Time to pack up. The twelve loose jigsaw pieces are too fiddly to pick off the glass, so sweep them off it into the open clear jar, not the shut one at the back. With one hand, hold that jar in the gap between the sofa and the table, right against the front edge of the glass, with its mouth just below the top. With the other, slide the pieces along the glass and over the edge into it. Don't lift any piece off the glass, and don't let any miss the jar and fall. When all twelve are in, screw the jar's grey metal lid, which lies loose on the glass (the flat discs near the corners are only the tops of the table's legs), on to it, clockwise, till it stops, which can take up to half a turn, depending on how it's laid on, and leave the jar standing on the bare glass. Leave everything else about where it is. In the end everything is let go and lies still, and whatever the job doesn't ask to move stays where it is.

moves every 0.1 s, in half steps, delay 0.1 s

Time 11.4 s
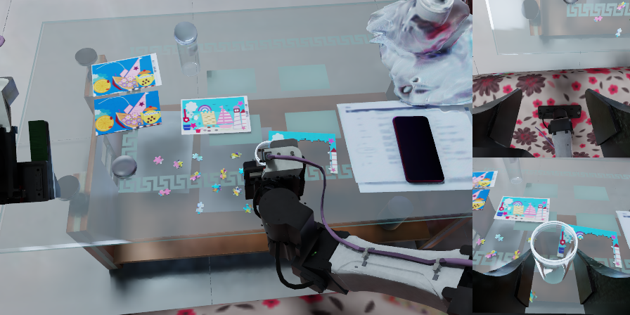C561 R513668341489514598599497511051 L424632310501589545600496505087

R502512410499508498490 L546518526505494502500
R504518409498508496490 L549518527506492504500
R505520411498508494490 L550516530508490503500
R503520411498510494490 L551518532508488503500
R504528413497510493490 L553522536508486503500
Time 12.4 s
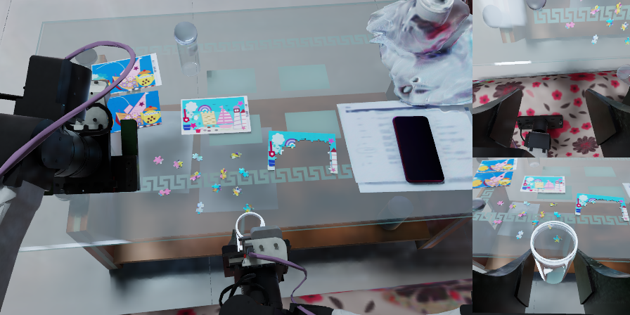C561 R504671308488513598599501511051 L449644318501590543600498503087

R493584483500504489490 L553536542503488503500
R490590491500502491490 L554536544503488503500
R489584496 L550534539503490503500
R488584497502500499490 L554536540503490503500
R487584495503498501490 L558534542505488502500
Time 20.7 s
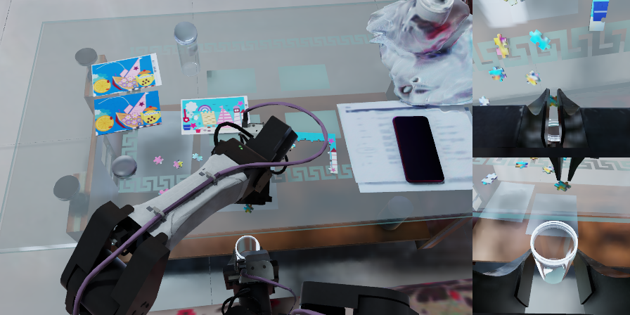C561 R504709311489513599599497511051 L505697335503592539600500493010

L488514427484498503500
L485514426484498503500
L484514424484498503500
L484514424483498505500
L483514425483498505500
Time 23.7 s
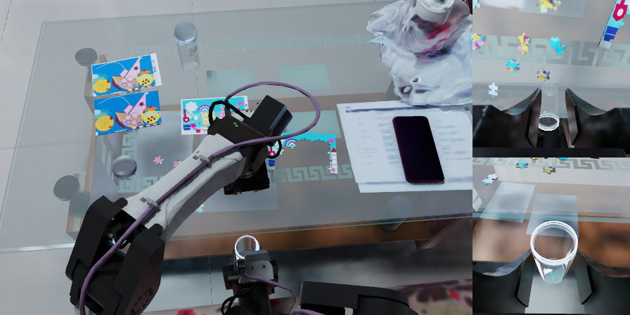C561 R504709311489513599599498511051 L502691338497594534599498514033

L470492541501490506500
L468492536501490506500
L469496524501492506500
L473498518501496506500
L476502515501496506500
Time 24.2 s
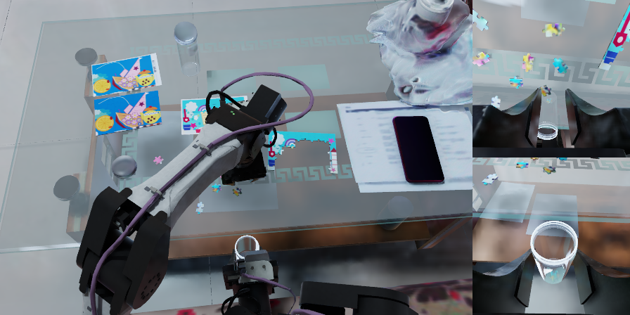C561 R504709311489513599599498511051 L501693344496594533598498518033

L476502515501496506500
L478504514502496504500
L479504511502496504500
L480504509502496504500
L482504508502496504500
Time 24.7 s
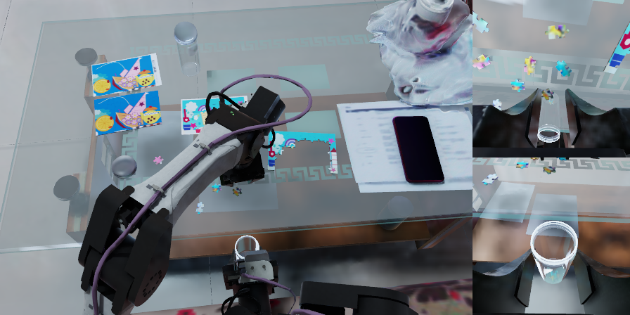C561 R504709311489513599599498511051 L500695344495595532598499517033

L482504508502496504500
L482502510502496504500
L482502508502496504500
L482502508502496504500
L483502507502496504500
L488500507
L492498506
L495498504
hold
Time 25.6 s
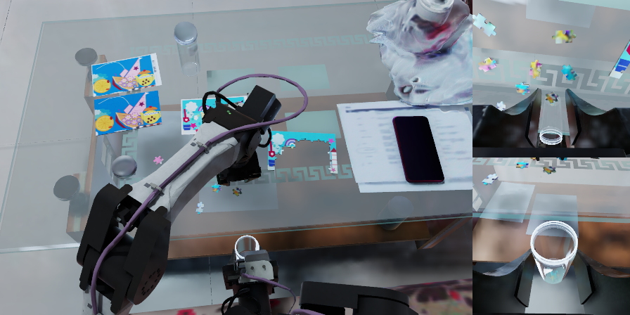C561 R504709311489513599599498511051 L498695345494595532598500519033

hold
hold
hold
hold
L500504500502500499477
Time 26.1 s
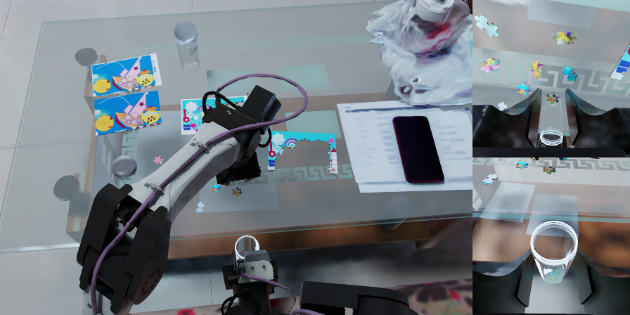C561 R504709311489513599599498511051 L498695345493594532598501519033

L497508499502500499477
L498514496500500500486
L498512496
L502508499
L501510497
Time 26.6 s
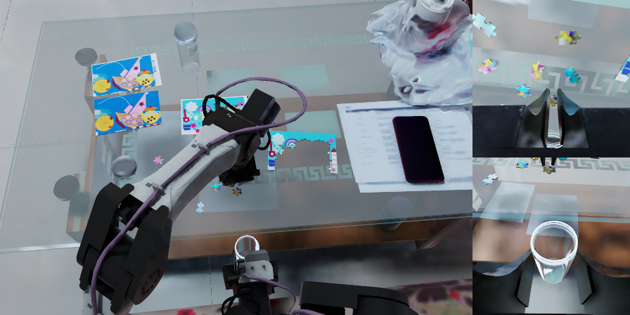C561 R504709311489513599599498511051 L497697345492594532598501519010

L503512492
L503514488
L506514478
L507514471
L507514460
L507514451
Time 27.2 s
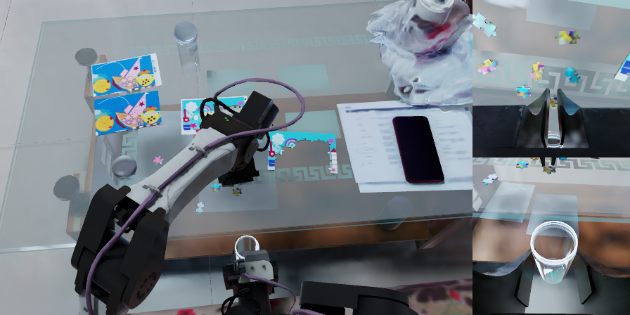C561 R504709311489513599599498511051 L497697345494593535598499519010

L509514441492500501500
L510514432489502500500
L512514423485502500500
L514514413483502501500
L516516410481502502500
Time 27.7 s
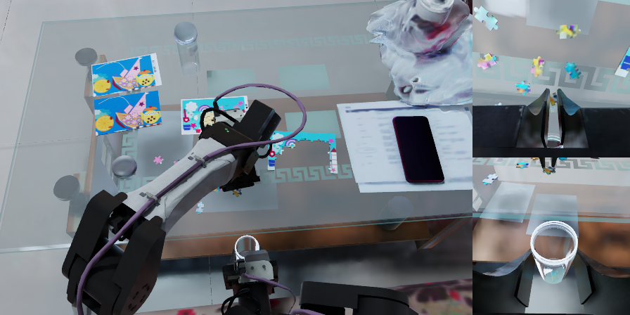C561 R504709311489513599599498511051 L498697343493591540598499520010

L515514409480502500500
L513514409480502500500
L512514407480502500500
L512514407480502498500
L514514407480504498500
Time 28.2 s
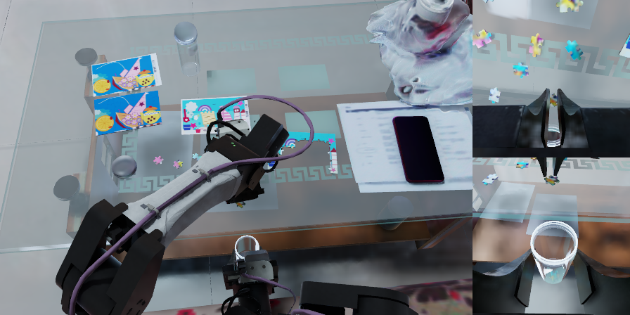C561 R504709311489513599599498511051 L499697336492591541598500520010

L513514405478504499500
L513514405478504499500
L511514406477502497500
L511514404477502497500
L511514404477502497500
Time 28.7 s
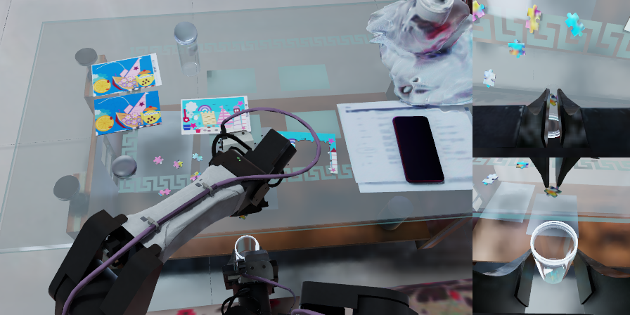C561 R504709311489513599599498511051 L501697330492590542598500520010

L512514401477504497500
L511512404478504499500
L509510405476504500500
L507506410476502500500
L503504411476502500500
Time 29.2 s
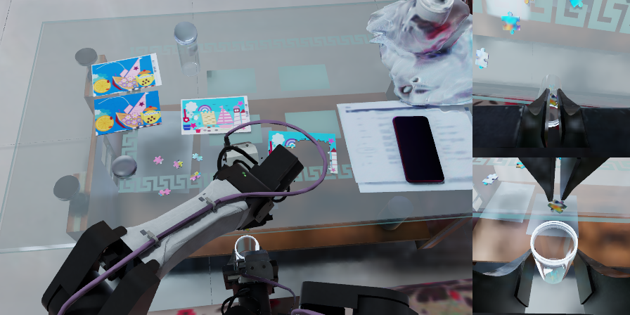C561 R504709311489513599599498511051 L503697324492590542598499520010

L500500415476502500500
L497498418478502499500
L497494427478502499500
L495490434478502501500
L495482443480502500500
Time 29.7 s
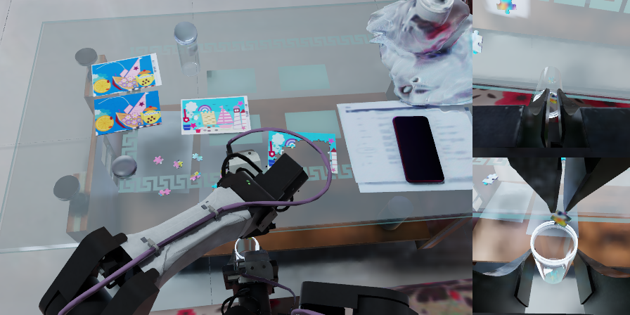C561 R504709311489513599599498511051 L504697319493591540598499520010

L494474446480502500500
L492466462482502499505
L493458479484504498505
L498452516489506496511
L504450549496510495508
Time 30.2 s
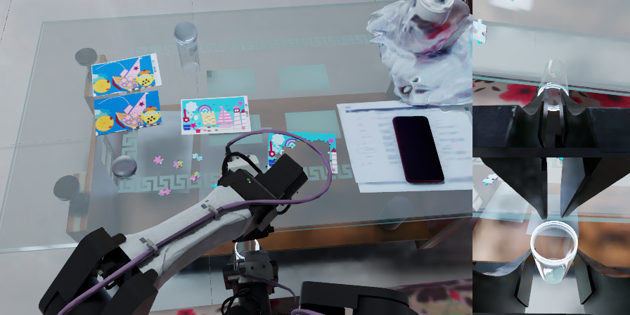C561 R504709311489513599599498511051 L503695317492593535598502519016

L500462559497512497505
L498478560494516501507
L499484557494520501507
L503482562496522500505
L503478566497522499506
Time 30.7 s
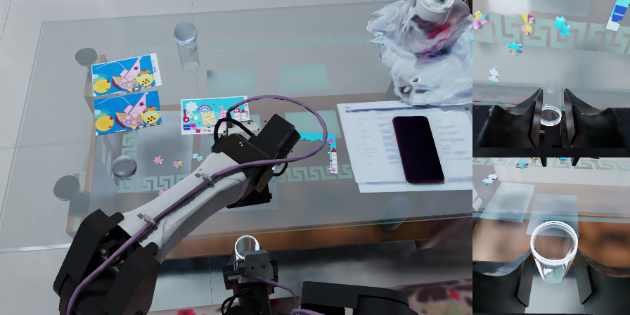C561 R504709311489513599599498511051 L502690333494592539599501515029

L504478570497522499506
L506482563497520499500
L505490557495516498500
L506496548493514499500
L506496530490512498500
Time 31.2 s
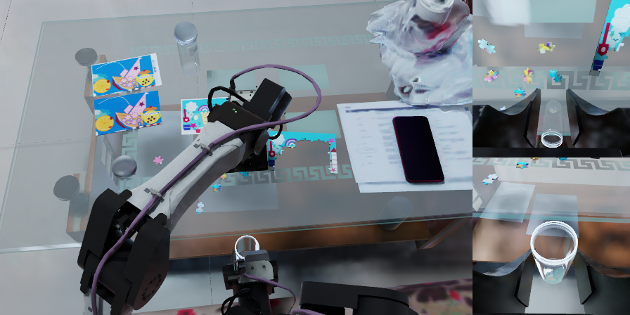C561 R504709311489513599599498511051 L502689351496590543600501507035

L505498522490510498500
L505498515489508496500
L507498517491506495500
L508500508491504495500
L507504495491504495500
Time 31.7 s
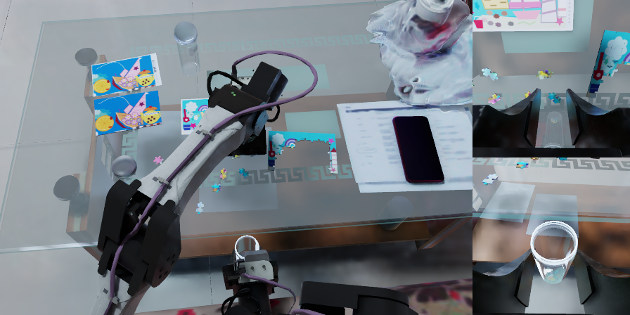C561 R504709311489513599599498511051 L501690360496590543600502505035

L507508486491506495500
L511510484491506495500
L509514485491504495500
L509518485491504495500
L510524483491504495500
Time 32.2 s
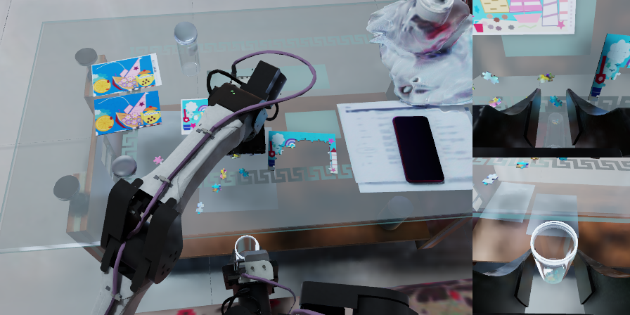C561 R504709311489513599599498511051 L501691360496591542600503504035

L511522484493504494500
L512514488495504493500
L517502495499504492500
L518496496500504489500
L518494496500504489500
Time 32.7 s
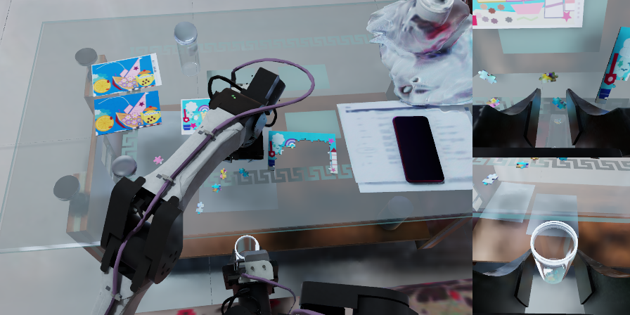C561 R504709311489513599599498511051 L500695358494592539600504504035

L517494495499504492500
L514488498500502491500
L511486500501502493500
L509486500
L504486500
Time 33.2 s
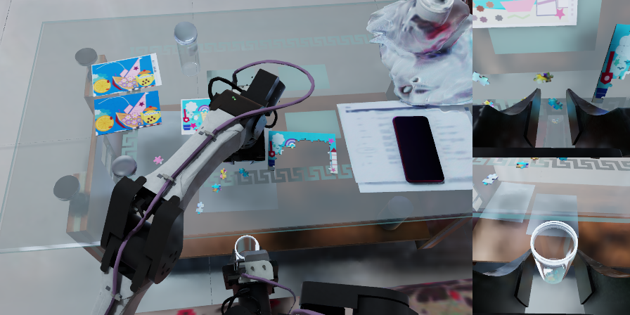C561 R504709311489513599599498511051 L502696358498592538600501503035

L502486499
L500486500
L500488500
L500488500
L500488500
L501488502
L500490500
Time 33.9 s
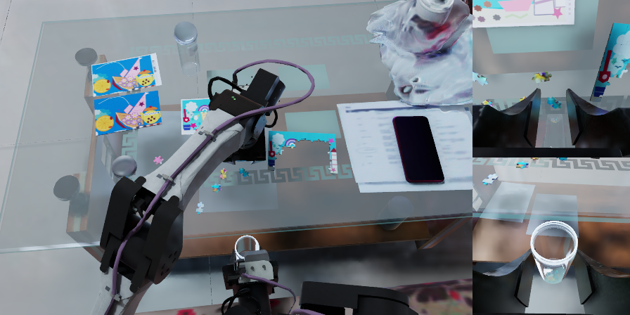C561 R504709311489513599599498511051 L502696358499592538600500502035

L500496500
hold
hold
hold
hold
L500510500501500502475
